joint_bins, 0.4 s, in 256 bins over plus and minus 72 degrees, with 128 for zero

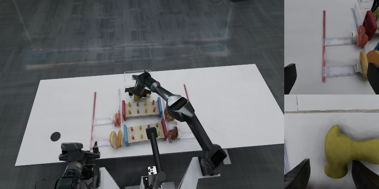R joints 35 145 -130 8 66 34, 449 39 44, 11 24 -96, -6 -97 -25, 59. L joints -2 0 -26 -1 66 -2, 102 288 230, 79 -2 -61, -4 -100 -3, 97. Camera -145 31 1001, 53 -3 -85, -10 -100 -3

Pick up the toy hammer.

128 128 128 128 128 128 152 128 128 128 128 128 128 255
